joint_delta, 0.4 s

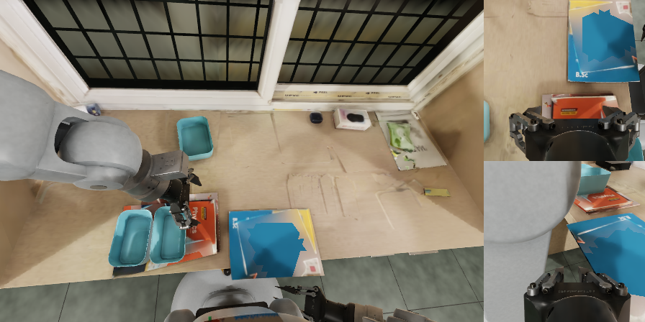R joints -125 17 4 116 4 18 0, 64 -132 7, 29 76 -58, 94 -34 2, 24. L joints 123 58 -53 -125 -80 15 8, 297 72 130, 0 -37 -93, -100 0 0, 102. Camera 147 13 654, 46 -10 -88, -8 -99 8

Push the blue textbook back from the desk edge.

R510500501506520494482502 L499499501500501499501500
